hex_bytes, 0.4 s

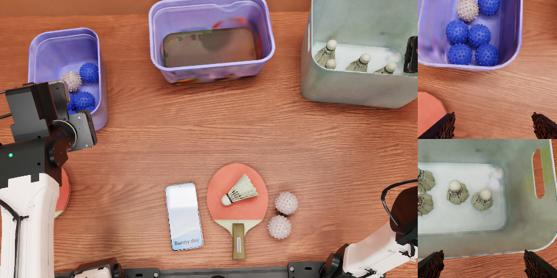R 442 631 414, 20 84 51, 98 -14 -14, 56. L -276 675 282, -11 82 56, 98 0 21, 56. Camera 893, 0 94 35, 100 0 0

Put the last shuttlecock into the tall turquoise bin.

8057FE8017F880880A66A80080080080080080065B
